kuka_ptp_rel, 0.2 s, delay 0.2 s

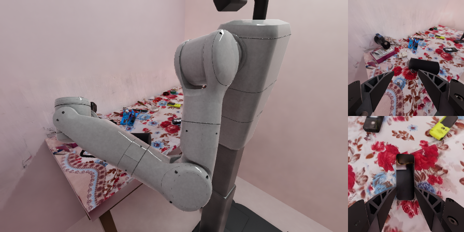R joints -5 -14 -42 -82 44 1 37, 351 -385 11, 18 39 -90, 90 -43 0, 42. L joints 107 -65 -133 -116 11 38 -84, 359 356 199, 64 -44 -64, -57 -82 -1, 69. Camera -222 554 579, 59 -63 -51, -73 -68 -1

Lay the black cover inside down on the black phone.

R: PTP_REL {A1 3.71, A2 3.29, A3 0.89, A4 -3.46, A5 -2.11, A6 3.29, A7 2.98}
R: GRIP(0.0)
L: PTP_REL {A1 -5.61, A2 8.17, A3 9.91, A4 -0.90, A5 -1.39, A6 1.57, A7 -2.57}
L: GRIP(67.7)
